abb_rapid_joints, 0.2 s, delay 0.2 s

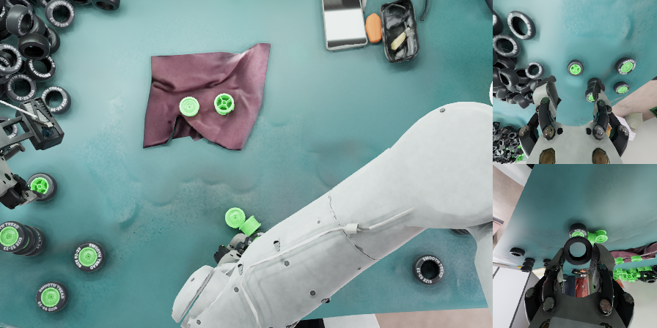R joints 0 -98 -38 -104 -30 -18 73, 210 9 88, 20 -16 -97, 61 79 0, 48. L joints 17 -22 6 -95 28 -26 -49, 370 355 115, 7 -11 -99, -87 -50 0, 66. Camera 225 17 960, 16 -1 -99, -9 -100 0
T_ROB_R: MoveAbsJ [0.5,-98.1,-38.4,-104.2,-30.2,-17.7,73.0], vmax, fine, tool0;
T_ROB_R: g_MoveTo 48.0;
T_ROB_L: MoveAbsJ [16.6,-22.3,6.0,-95.2,27.9,-26.2,-49.3], vmax, fine, tool0;
T_ROB_L: g_MoveTo 65.6;

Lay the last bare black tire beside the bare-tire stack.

T_ROB_R: MoveAbsJ [6.7,-75.0,-43.4,-116.8,-39.2,-19.2,57.3], vmax, fine, tool0;
T_ROB_R: g_MoveTo 34.6;
T_ROB_L: MoveAbsJ [16.1,-31.9,8.3,-103.3,33.8,-25.3,-57.9], vmax, fine, tool0;
